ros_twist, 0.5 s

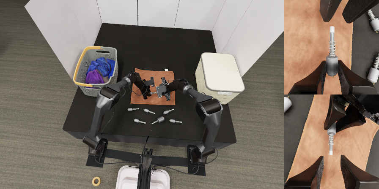R 405 -68 112, 32 40 -86, 84 29 45, 30. L 403 8 68, 3 -48 -88, -99 -13 4, 21. Camera -198 22 1031, 52 3 -85, 7 -100 0

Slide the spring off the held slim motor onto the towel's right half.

right_twist: {linear: {x: 0.001, y: 0.000, z: -0.001}, angular: {x: 0.00, y: 0.00, z: 0.00}}
right_gripper: {position: 0.030}
left_twist: {linear: {x: 0.001, y: 0.000, z: -0.001}, angular: {x: 0.00, y: 0.00, z: 0.00}}
left_gripper: {position: 0.010}
